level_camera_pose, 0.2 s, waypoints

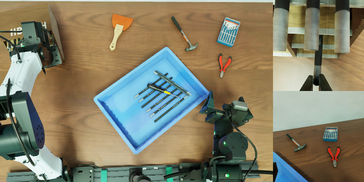R 317 708 216, 17 12 98, 98 10 -18, 99. L -298 796 390, -12 91 39, 96 0 28, 7. Camera 885, 3 95 32, 100 -3 0
R579677304517512598598510482099 L425699347488591539596500528007

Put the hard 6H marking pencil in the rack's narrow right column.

L423700352489592538596500527000
